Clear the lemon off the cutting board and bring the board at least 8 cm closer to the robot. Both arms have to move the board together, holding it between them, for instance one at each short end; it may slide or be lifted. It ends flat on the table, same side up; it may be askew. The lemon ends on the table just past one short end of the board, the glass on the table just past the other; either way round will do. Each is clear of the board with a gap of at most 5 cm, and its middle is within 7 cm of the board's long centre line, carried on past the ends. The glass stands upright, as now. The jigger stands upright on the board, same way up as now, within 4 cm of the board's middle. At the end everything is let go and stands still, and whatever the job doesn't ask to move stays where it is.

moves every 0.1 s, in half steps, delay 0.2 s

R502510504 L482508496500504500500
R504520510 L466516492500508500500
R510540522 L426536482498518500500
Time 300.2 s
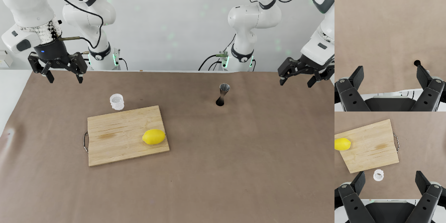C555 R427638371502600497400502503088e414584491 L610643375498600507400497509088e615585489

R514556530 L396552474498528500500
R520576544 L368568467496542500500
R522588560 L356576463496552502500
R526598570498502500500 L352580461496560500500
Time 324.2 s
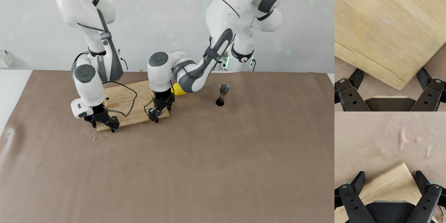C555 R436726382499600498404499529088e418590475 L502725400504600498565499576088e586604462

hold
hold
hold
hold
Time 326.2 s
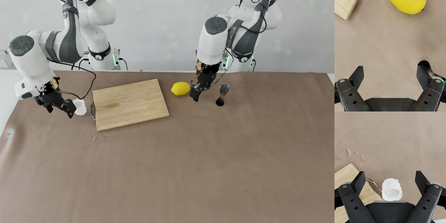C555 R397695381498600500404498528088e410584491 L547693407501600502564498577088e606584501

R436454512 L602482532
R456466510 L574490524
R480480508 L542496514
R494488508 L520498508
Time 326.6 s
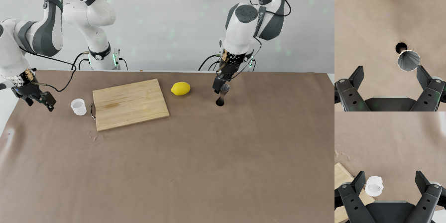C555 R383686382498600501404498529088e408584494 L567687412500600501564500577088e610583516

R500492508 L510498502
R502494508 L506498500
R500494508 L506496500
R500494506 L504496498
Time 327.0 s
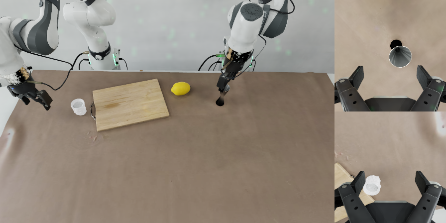C555 R381685382499600501404499529088e407584494 L570687413500600501564500577088e611584519

R502496506 L504496500
R504498504 L502496500
R504502504
R504504504
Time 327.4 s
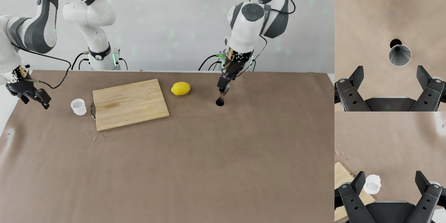C555 R380684383500600500404500529088e407584494 L571687413499600501565500576088e611584519

R502504504
hold
hold
hold
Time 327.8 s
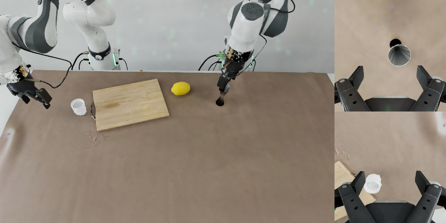C555 R381684383500600501404500529088e407583495 L571687413500600501566500575088e611584520

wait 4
L502510514
L504518530
L506544538
L506564542
L502568530
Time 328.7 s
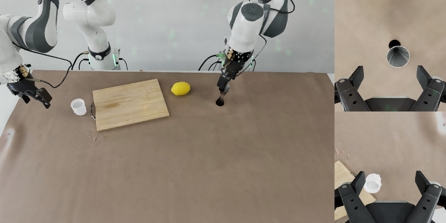C555 R381684384501600501404500529088e408583495 L571688415500600502565499576088e611584520

L500562520
L496546510
L492534504
L490524500
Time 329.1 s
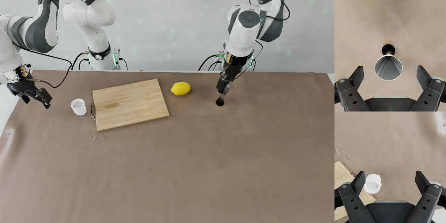C555 R381684383500600500404500529088e408583495 L573696419500600502565498576088e610584521

L488520498
L488518498
L486516498
L486516498498500502460
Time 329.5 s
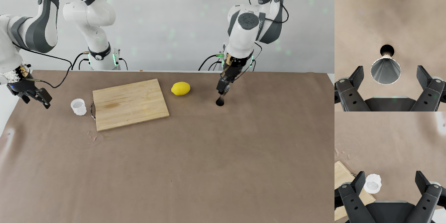C555 R381684383500600500404500529088e408583495 L573699420501600501565499576088e610584521

L486514498498500502460
L486514498498500502460
L486514498500500502460
L488512500500500502460
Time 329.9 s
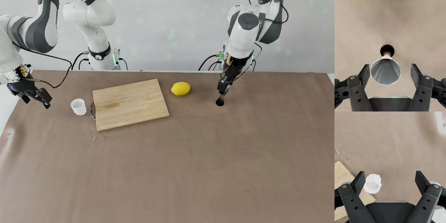C555 R381684383500600500404500529088e408583495 L573699419500600501565499576063e610584521

L492512498500500502460
L496512500502498500460
L498512500502498500460
L498512500
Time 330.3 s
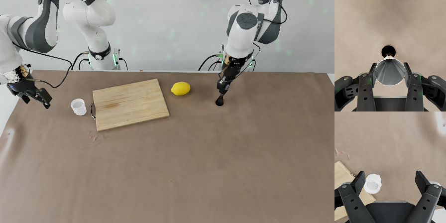C555 R381684383500600500404500529088e408583495 L572699419500600500566500575047e610584521

L498512500
L498512500
L498512500
L498496500
L498478500
L492456500
L486434498
L484430498
L484432500
L492450502
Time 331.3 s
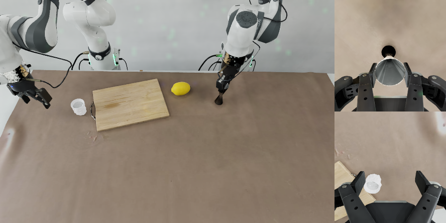C555 R381684383500600500404500529088e408583495 L570696419500600501566500575047e611584521

L500462504
L506472506
L508476506
L508476506
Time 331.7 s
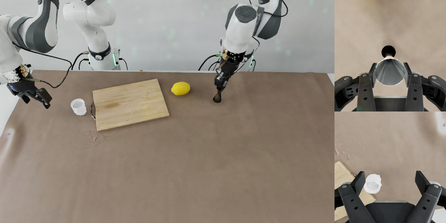C555 R381684383500600500404500529088e408583495 L568692418499600501566500575047e611584522

L508476506
L506478506
L506482504
L504490502
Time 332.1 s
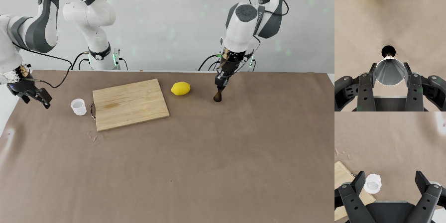C555 R381684383500600500404500529088e408583495 L568691419499600501566499576047e611584523

hold
L502504500
L502506500
L502506500
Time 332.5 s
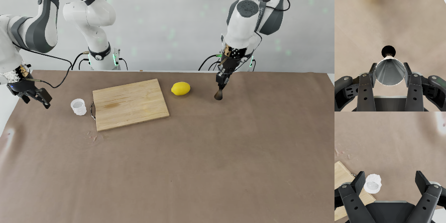C555 R381684383500600500404500529088e408583495 L568688419499600501565500576047e612585525

L502506498
L502506498
L502506498
L502506498
L500504498
L500504496
L500502496
L500502496
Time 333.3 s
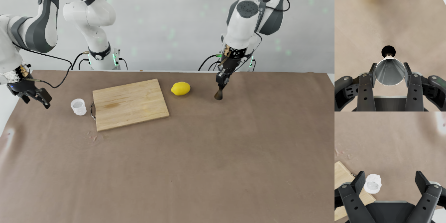C555 R381684383500600500404500529088e408583495 L569689420500600501565499576047e612585525

L500502496
L500502496
L500502496
L500500496
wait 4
L478496496
L456494492
L408490484
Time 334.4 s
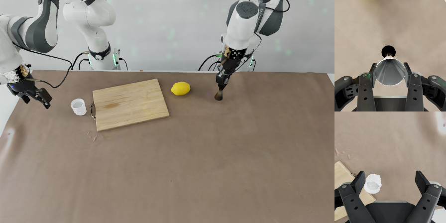C555 R381684383500600500404500529088e408583495 L569689419500600501565500576047e611584524

L368488479
L336488473
L322490469
L316490467
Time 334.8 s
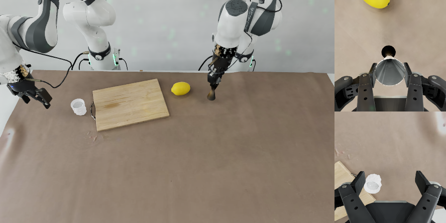C555 R381684383500600500404500529088e408583495 L557687418500600499565501576047e610584519

L316490465
L316492471506502502490
L316492477506500500490
L316496491508500500490
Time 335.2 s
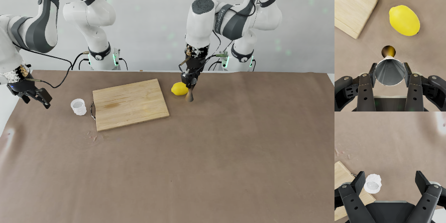C555 R381684383500600500404500529088e408583495 L530685414500600497565502576047e604584504

L314500501508500500490
L314504507508500500490
L314504509508500500490
L314504509508500500490
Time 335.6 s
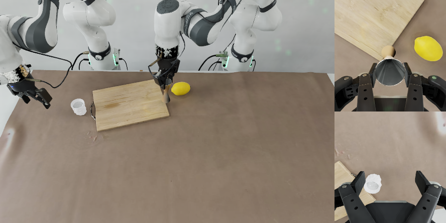C555 R381684383500600500404500529088e408583495 L503685413500600497565502576047e595589486

L316504509508500500490
L336512507508500502490
L356520503506500502490
L406528496506500500490
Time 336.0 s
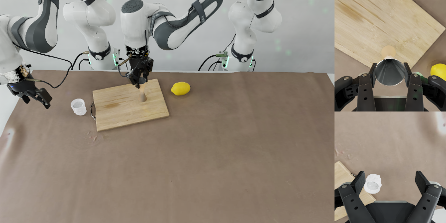C555 R381684383500600500404500529088e408583495 L476687416500600498565502576047e582600472

L444532492
L476522490
L494510490
L500498494
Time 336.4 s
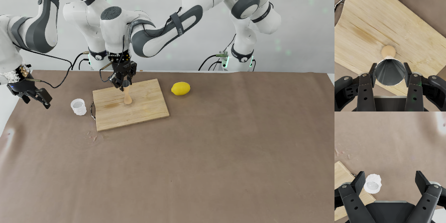C555 R381684383500600500404500529088e408583495 L461694417500600499566501575047e571611466

L502496498
L502500498
L502504498
L502506498
L502508498
L502510500
L502512500
L502510498502500502540
L502510498502500502540
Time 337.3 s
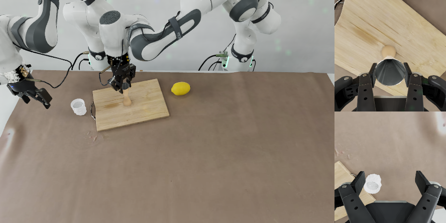C555 R381684383500600500404500529088e408583495 L461696416500600500565500576047e569613465

L502508500502500502540
L502504500502500500534
L504478500502500500521
L504450500500500502508
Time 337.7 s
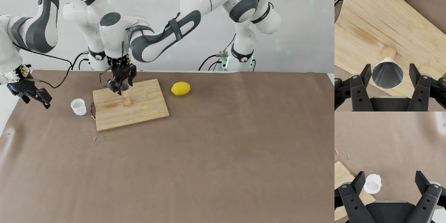C555 R381684383500600500404500529088e408583495 L461698416500600500565500576073e569614465

L528428498
L552414500502498500500
L604422502502492500500
L644436505504488500500
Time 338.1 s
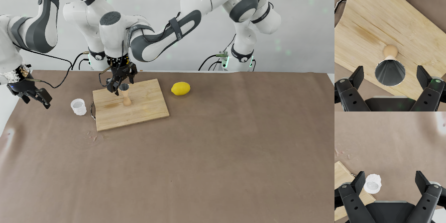C555 R381684383500600500404500529088e408583495 L461695415500600499565501576088e571612465

L680454513506482500500
L700466517506478500500
L708472521506476500500
L710476523504474502500
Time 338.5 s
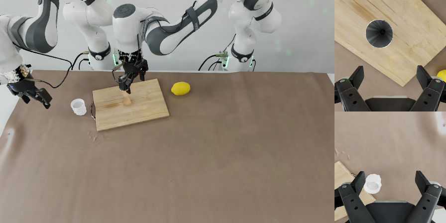C555 R381684383500600500404500529088e408583495 L477687411500600498558501581088e581603469

L706478523502474502500
L702478523500474502500
L698478521500474504500
L692478519500476504500
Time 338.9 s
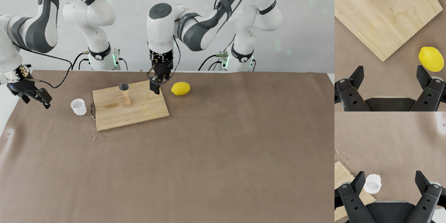C555 R381684383500600500404500529088e408583495 L505685409502600500545499589088e595590482

L670480519500482506500
L648480519500486506500
L606484522500492506500
L574486524500496506500
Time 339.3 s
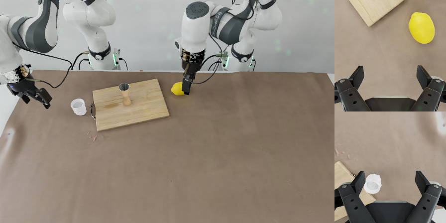C555 R381684383500600500404500529088e408583495 L533683408503600500532499595088e603585498

L538490524502500508500
L516492522502502508500
L506492520502502508500
L500490518502502508500
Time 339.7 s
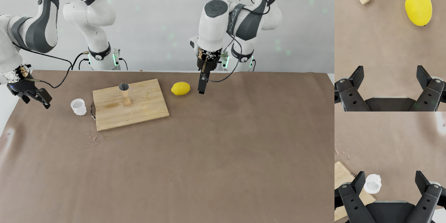C555 R381684383500600500404500529088e408583495 L545682408504600500528499596088e606584505

L500490516502502508500
L500488516502502508500
L502490514500504506500
L502492512
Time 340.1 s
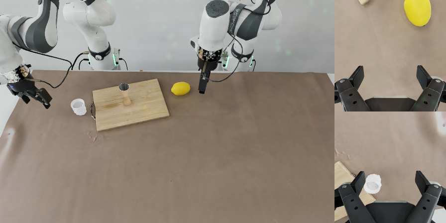C555 R381684383500600500404500529088e408583495 L545682409502600500528499596088e607583506

L500496510
L498500506
hold
L498502498
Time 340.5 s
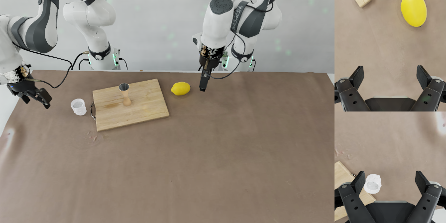C555 R381684383500600500404500529088e408583495 L546681411500600500530500596088e607583509

L498502496
L498502496
L496502496
L496502496
L496502496
L496502498
L496502498
L496502498
L496502496
L496500496
L496500496
L498498498
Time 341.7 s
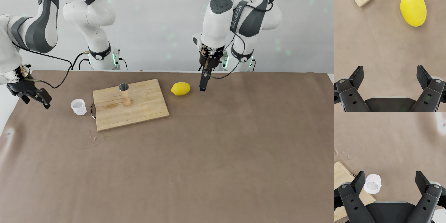C555 R381684383500600500404500529088e408583495 L546681411500600500530500595088e607583510

hold
hold
hold
hold
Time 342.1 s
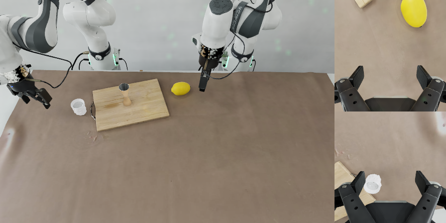C555 R381684383500600500404500529088e408583495 L545681411500600500530500595088e607583509

hold
hold
hold
hold
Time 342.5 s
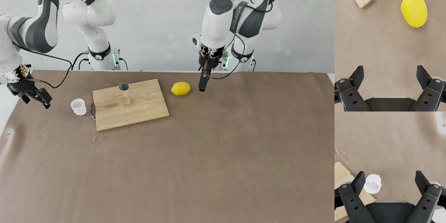C555 R381684383500600500404500529088e408583495 L545681410500600500530500595088e607583509

hold
hold
hold
hold
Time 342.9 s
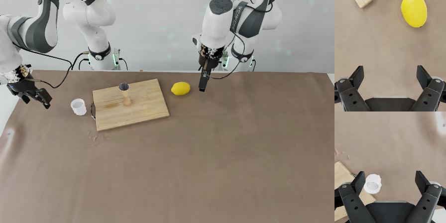C555 R381684383500600500404500529088e408583495 L545681410500600500530500595088e607583509

hold
hold
hold
hold
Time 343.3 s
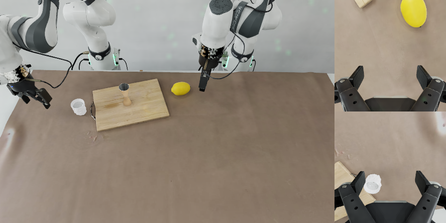C555 R381684383500600500404500529088e408583495 L545681411500600500530500595088e607583509

done
